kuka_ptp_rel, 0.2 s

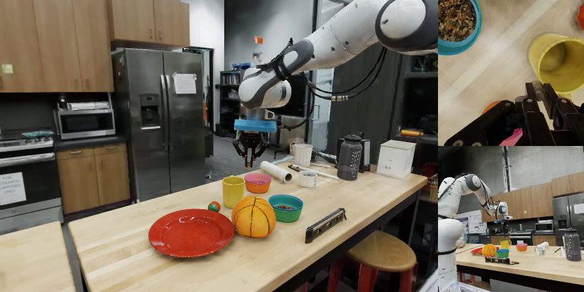R joints 1 17 0 -105 3 125 44, 637 19 166, 3 4 -100, 70 72 4, 15. Camera -27 660 459, 77 -59 -24, -60 -80 0

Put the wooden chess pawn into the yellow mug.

PTP_REL {A1 1.70, A2 2.22, A3 0.41, A4 2.68, A5 -0.17, A6 -0.40, A7 1.64}
GRIP(0.0)
